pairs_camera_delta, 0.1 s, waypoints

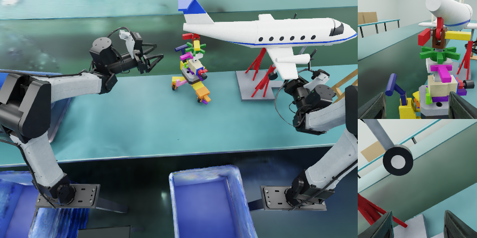R 476 -181 769, 5 -85 53, 88 29 38, 49. L -83 -251 687, 89 -40 22, 46 78 -43, 59. Camera 714, -1 -49 -87

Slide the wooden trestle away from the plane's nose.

R: position x=-1 y=-13 z=-16 rotation rx=+2.6 ry=+0.0 rz=+0.0 grip=+1 | L: position x=+1 y=+1 z=+1 rotation rx=-0.3 ry=+0.0 rz=+0.0 grip=+1
